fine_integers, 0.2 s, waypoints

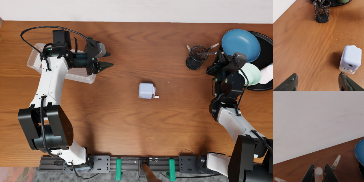R 427 -298 230, 99 -9 -7, -11 -95 -29, 10. L 394 150 228, 26 -86 -45, -96 -29 -1, 43. Camera 32 43 895, 33 0 -94, 1 -100 1
42723,-29809,23006,-21610,4245,-20429,958,39437,15040,22784,17969,-13468,11221,4298

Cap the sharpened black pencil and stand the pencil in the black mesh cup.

43738,-29975,19025,-21915,4452,-20215,0,39649,15150,22185,17879,-13125,11069,4382
